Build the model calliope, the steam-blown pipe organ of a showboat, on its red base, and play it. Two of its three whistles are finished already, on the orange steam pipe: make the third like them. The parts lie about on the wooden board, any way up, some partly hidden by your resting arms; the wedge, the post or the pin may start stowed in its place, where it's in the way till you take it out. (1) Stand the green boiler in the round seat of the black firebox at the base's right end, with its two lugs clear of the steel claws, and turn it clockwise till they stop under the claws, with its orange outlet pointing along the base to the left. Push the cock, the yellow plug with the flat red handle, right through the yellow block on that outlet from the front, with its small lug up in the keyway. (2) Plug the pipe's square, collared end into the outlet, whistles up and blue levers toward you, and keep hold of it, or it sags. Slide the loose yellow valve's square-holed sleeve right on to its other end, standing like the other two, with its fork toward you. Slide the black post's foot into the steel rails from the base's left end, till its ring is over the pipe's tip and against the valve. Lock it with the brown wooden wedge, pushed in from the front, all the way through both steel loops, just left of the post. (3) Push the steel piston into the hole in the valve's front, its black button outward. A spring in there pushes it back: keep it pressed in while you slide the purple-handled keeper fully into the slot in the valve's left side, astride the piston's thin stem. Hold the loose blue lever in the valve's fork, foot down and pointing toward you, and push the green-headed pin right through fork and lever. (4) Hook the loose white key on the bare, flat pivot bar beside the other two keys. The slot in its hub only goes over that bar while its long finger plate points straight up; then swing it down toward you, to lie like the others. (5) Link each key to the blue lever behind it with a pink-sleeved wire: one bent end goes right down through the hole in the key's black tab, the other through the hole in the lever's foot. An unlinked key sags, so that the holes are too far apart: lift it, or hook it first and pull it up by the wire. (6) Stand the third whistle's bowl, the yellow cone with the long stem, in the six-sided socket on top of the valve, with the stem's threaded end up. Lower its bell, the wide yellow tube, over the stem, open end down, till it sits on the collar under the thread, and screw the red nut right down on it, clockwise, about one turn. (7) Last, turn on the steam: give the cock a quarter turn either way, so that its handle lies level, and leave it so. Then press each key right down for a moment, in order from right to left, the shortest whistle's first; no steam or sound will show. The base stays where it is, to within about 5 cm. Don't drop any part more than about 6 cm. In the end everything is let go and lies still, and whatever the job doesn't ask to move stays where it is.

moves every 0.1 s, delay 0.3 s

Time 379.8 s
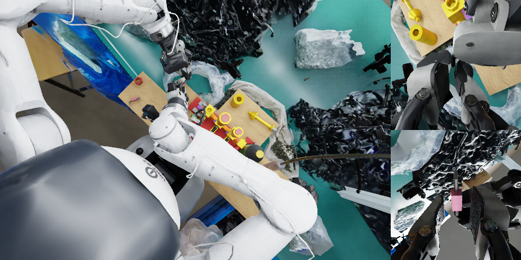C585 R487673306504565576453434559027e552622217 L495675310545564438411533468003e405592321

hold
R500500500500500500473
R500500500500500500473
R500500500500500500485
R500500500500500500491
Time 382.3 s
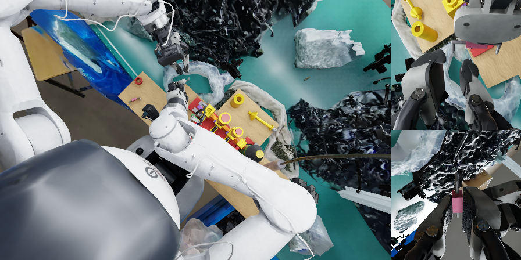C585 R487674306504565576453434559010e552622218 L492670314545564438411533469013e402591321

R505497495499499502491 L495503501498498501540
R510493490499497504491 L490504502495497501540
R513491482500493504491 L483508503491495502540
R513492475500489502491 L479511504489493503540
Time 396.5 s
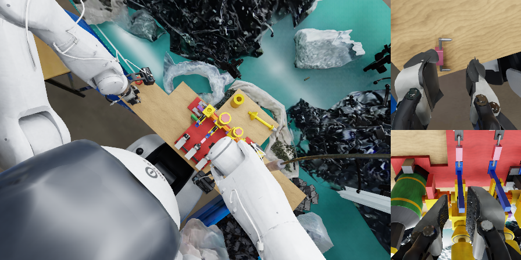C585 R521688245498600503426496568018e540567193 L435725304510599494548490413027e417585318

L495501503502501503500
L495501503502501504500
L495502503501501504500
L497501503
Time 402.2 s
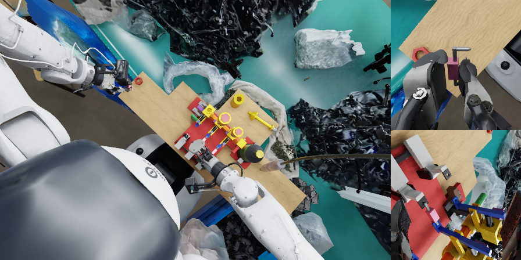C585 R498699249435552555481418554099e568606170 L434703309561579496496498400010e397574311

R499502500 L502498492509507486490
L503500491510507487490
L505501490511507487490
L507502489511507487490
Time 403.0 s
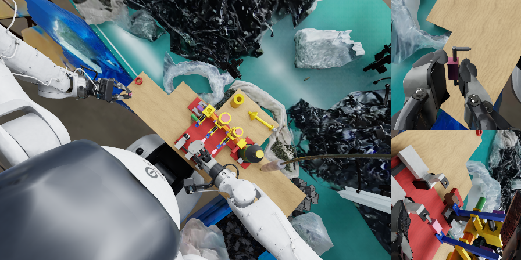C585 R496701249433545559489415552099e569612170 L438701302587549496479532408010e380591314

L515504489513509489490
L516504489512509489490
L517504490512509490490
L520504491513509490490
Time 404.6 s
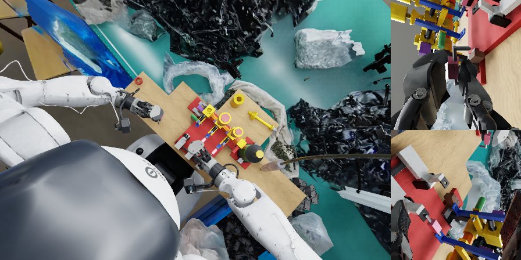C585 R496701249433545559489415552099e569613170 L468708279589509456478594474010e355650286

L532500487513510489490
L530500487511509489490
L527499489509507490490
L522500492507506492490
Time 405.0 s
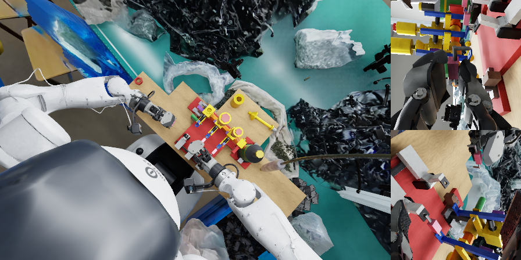C585 R496701249433545559489415552099e569613170 L479709273583506444489599494010e364663284

L517499494506505493490
L514499495505503495490
L511499495504503496490
L509499496503502496490
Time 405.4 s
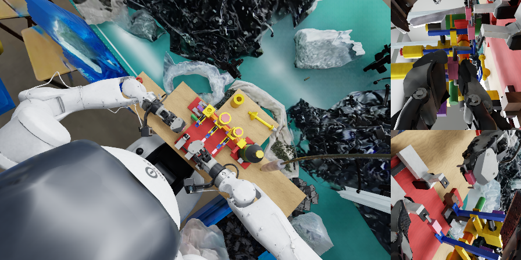C585 R496701249433545559489415552099e569613170 L489709268577503436502600507010e374670284

L508500498503502497490
L506500498502501498490
L506499499502501498490
L506500498502501497490
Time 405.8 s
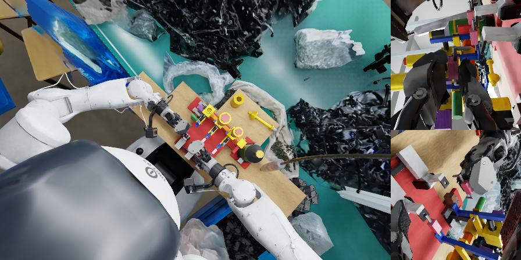C585 R496701249433545559489415552099e569613170 L493709266575502434508599512010e378673284

L506499498502502497490
L504500498
L503499500
hold
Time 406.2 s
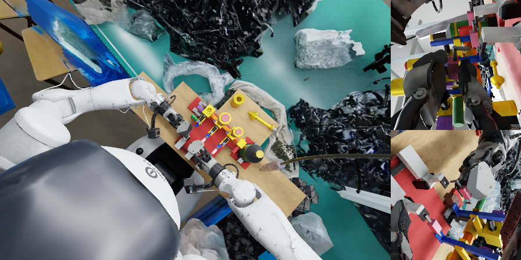C585 R496701249433545559489415552099e569613170 L495709265573502432511598515010e381674284

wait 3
L499502501
L498503501499501499490
L498504500
L499504501499501499490
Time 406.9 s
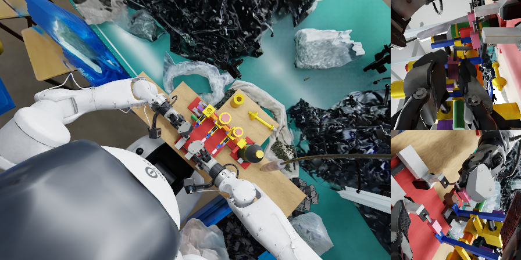C585 R496701249433545559489415552099e569613170 L496709265573502432512598515010e382675284

L500503500
L501503501
L500502500
L500502501
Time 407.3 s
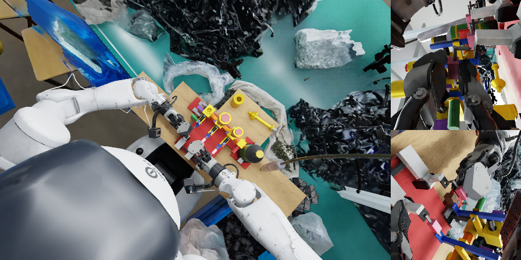C585 R496701249433545559489415552099e569613170 L495711265572500430514598514010e383675284

L500502500
L500502500
L500503500
L501503501
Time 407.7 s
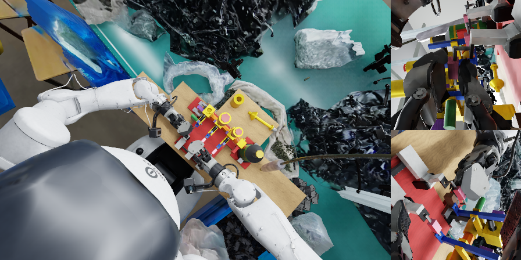C585 R496701249433545559489415552099e569613170 L496712265572500430514598514010e384676284

L501503501
L500503501
hold
hold
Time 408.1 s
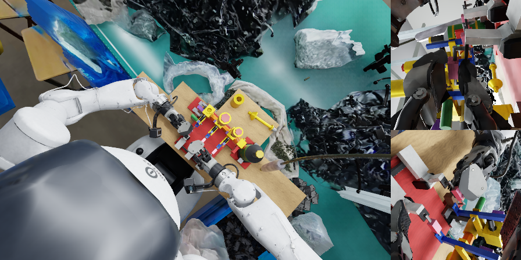C585 R496701249433545559489415552099e569613170 L496713265572500430514598514010e385676284

hold
hold
L502500501
L503500502500501499490
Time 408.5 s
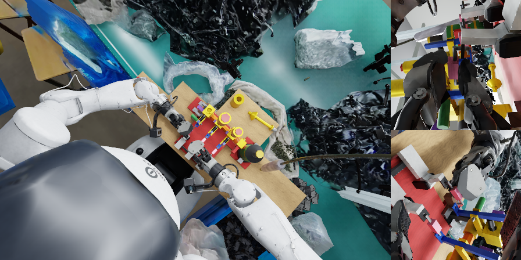C585 R496701249433545559489415552099e569613170 L496714266572500430514598514010e385676284

L503500503
L503500504
L503500504
L504499504501501499490
L503499503
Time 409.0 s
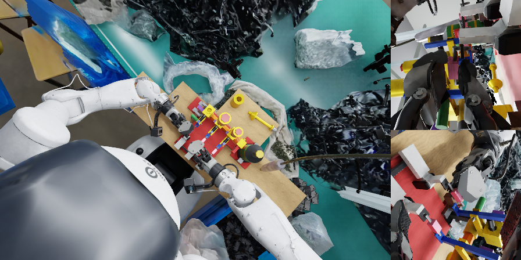C585 R496701249433545559489415552099e569613170 L497714266571499430515598514010e387677284

L502499502
hold
hold
hold
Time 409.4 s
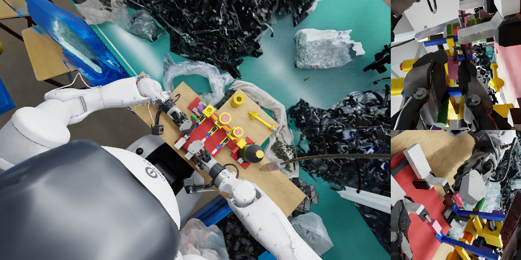C585 R496701249433545559489415552099e569613170 L498714268570499429516598514010e389677285

L500500500499500501490
L500501500498500502490
L500501500497500502490
L500501501497499502490
L500501501498499502490
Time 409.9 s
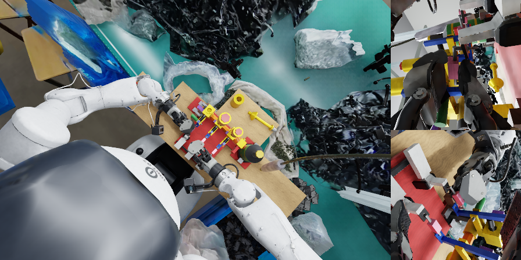C585 R496701249433545559489415552099e569613170 L498714267570499429515598513010e389677285

L500501500498500503490
L500501500497500503490
L500501500497500502490
L500501501497500503490
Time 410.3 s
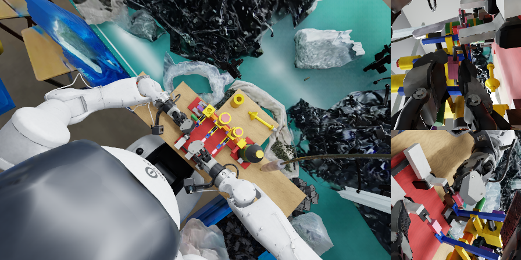C585 R496701249433545559489415552099e569613170 L498714268571498430512599510010e389677285

L500501501498500503490
L500501501498500503490
L500501500497500503490
L500501500497500503490
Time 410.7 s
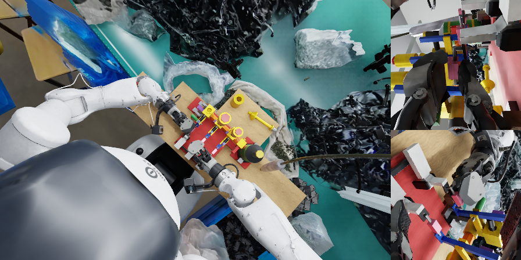C585 R496701249433545559489415552099e569613170 L498714268571498430508599506010e389677285

L500503500497500503490
L500503500497500503490
L500503501497500504490
L500501501498500502490
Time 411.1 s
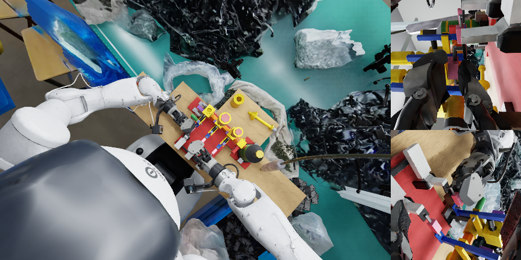C585 R496701249433545559489415552099e569613170 L498715268571498430504600502010e389677285

hold
hold
hold
hold
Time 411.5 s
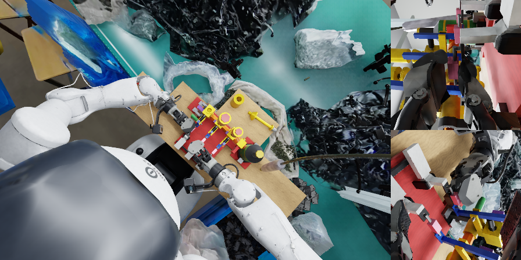C585 R496701249433545559489415552099e569613170 L498715268571498430501600499010e390677285

L500501500
L500503500
L501503500499499500490
L501503500
L500502500
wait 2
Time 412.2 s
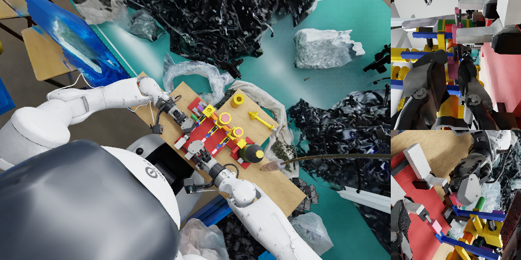C585 R496701249433545559489415552099e569613170 L498716268571498430501600498010e390677285

hold
L500500500500500500514
L500500500500500500508
L500500500500500500506
hold
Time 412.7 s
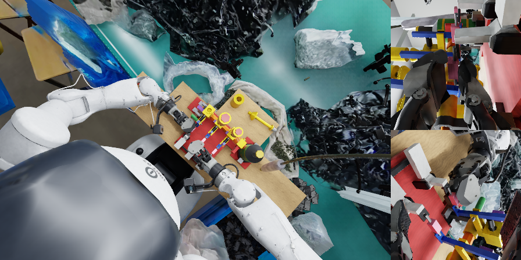C585 R496701249433545559489415552099e569613170 L498716268572497430501600498011e390677285

hold
hold
R499495503501498498465 L495500506
R498491505502496497465 L489500511
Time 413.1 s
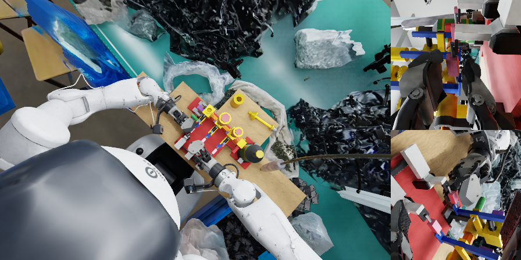C585 R496701249433545559489415552099e569612170 L498716268572497430501600498018e390677285

R495483510505493494476 L486501515
R494479512506492492494 L486501514
R495471516507490489500 L491497510
R496467517506489487500 L496493506
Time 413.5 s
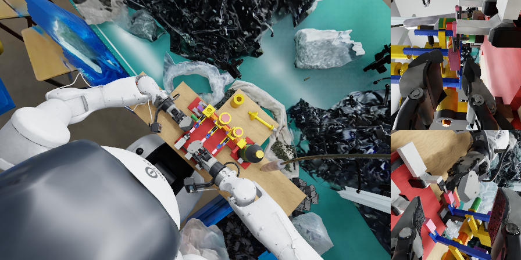C585 R496698250432546557484415550068e569610171 L496716270571497430502600497018e389677286

R497476513505492491500 L499493502
R499476511504493491500e495484498 L495491506
R501472511503492487500e493479496 L490487511e487488511
R500472512505494490500 L491489510e489489511
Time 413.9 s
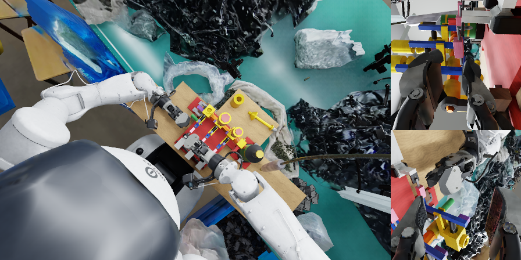C585 R495688256433552553466415540065e567602173 L492715273572497430501600498018e386675287

R501473510503495489500 L493495505
R505471508501495486500 L495496504
R504472509503495489500 L496498504
R507473508502496489500 L498498503
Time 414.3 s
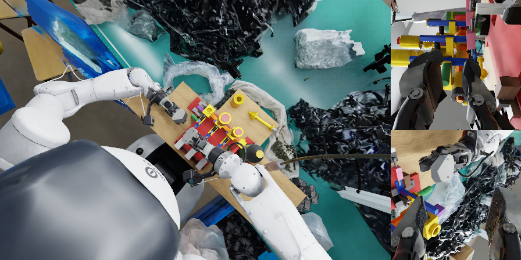C585 R495679260437560549450420533065e564594173 L490711277572497431501600497018e383672290

R511471507500496486500 L500499501
R510472508501497487500
R513473507500498487500e489484493 Le499496506
R517472506499498486500e488483493 Le499495507
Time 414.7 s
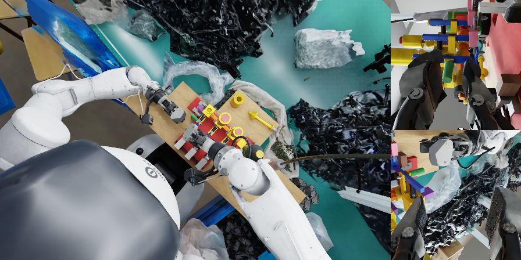C585 R498669263445570546436429529065e560585172 L488710278572497430501600497018e382671291

R515473508500498488500
R518476506499499487500
R524475505498499485500
R521477506499499487500
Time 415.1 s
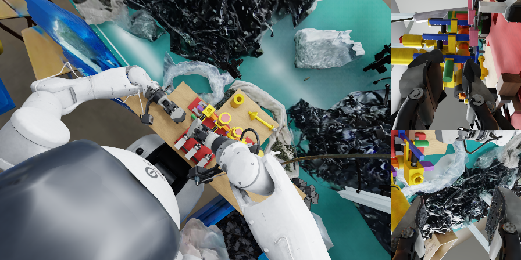C585 R503659265457579543423443528065e555577169 L488710278572497430501600497018e382670292

R524480507500498488500e491490500
R529482507499497486500e491491502
R525484507499498488500
R526490509500496488500
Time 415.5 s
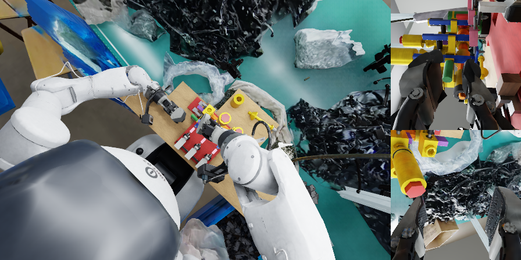C585 R512651267471587540413459528065e549570169 L488710278572497430501600498018e382670292

R532495510500494485500
R526497508500496489500 Le499496505
R523503510500494490500 Le499496505
R529509513501491487500
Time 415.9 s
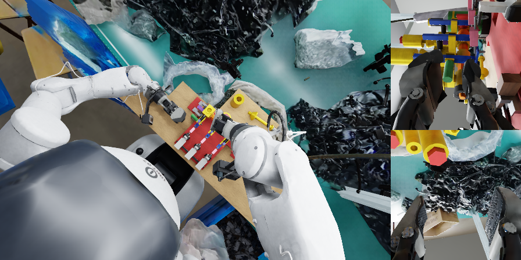C585 R523646270486591538406476523065e546567170 L488710278572497430501600498018e382670292

R520508508500494491500
R517512509501493491500e505505510
R521517514502489488500e506507515
R521524517501487488500
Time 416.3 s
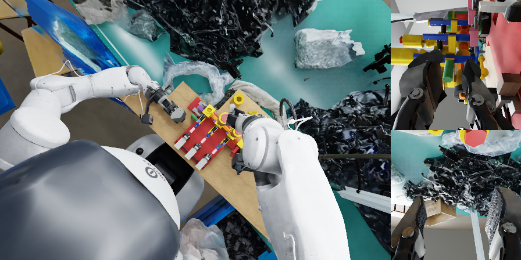C585 R533647274497592539401491513065e544566175 L488710278572497430501600498018e382669293

R520528516501487488500
R512519509500493493500
R510521508500493493500
R514525514501489490500
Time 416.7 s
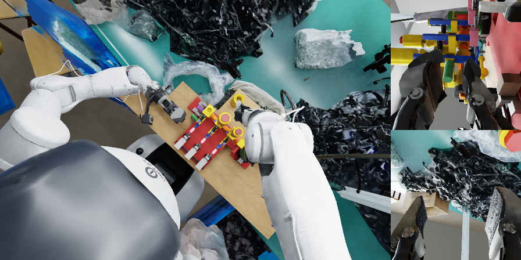C585 R542654280506591542400508497065e545568180 L488710278572497430501600498018e382669293

R510523508499492493500
R509524508499492493500
R511528512500489490500
R509527508499491493500 Le500496504
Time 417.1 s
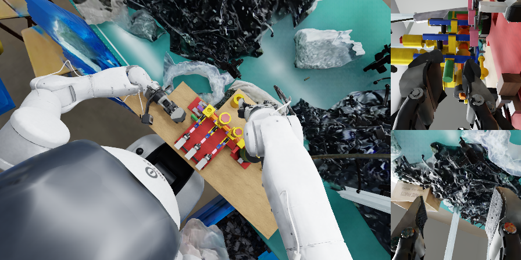C585 R547663284511589544403520484065e546570187 L488710278572497430501600498018e382669294

R508527507498491494500 Le500496505
R511530510499490492500
R509530507498491492500
R508532506497491493500
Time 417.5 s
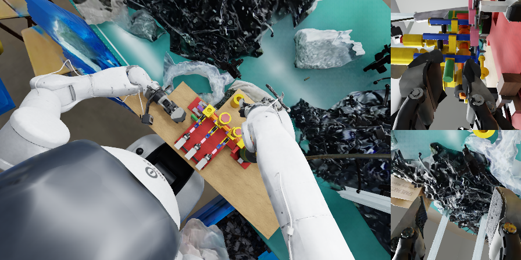C585 R550672289515587546409531472065e546573194 L488710278572497431501600498018e382669294

R509534508496490493500e485508532
R509534506496490494500e481506533
R511533504494490493500
R512535502493490494500
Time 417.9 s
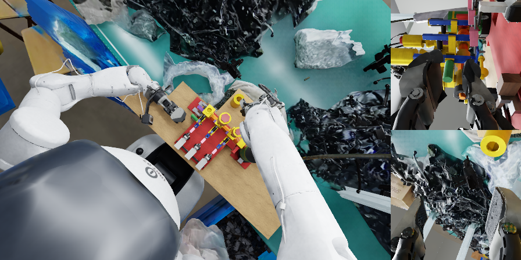C585 R554683293518587547418539458065e545577203 L488710278572497430501600498018e382668295

R509535502493491495500
R509535499491491497500e483518530
R509536498489490498500e479520532
R512529498490492497500
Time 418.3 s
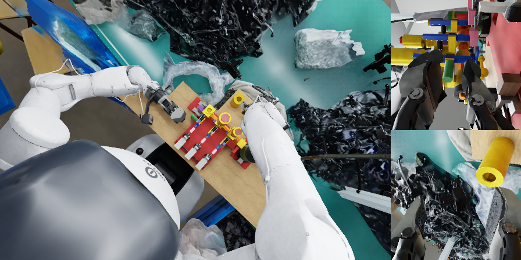C585 R558697294519588543429542444065e540583214 L488710278572497430501600498018e382668295

R511529495488493500500
R510530493487493502500
R509522495491496501500e487521518
R507518494491497502500e484519518
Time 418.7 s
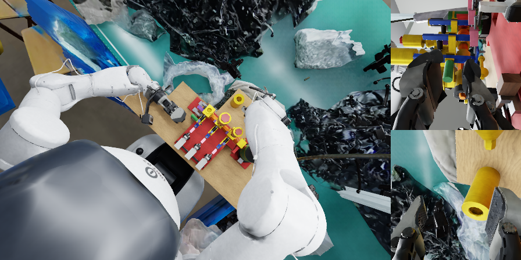C585 R561709293515594531437534430065e535591224 L488710278572497430501600498018e382668295

R508515493489495502500
R509515493490496502500
R505511496494498501500
R504509496495499501500e494514507
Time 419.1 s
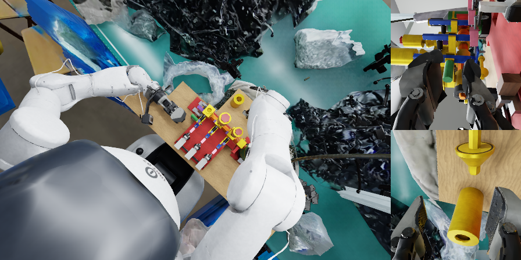C585 R563718290510598517442520421065e532599230 L488710278572497430501600498018e382668295

R503507495494498502500e493514507
R505506496495498502500
R504506496496499501500
R503505497497499501500
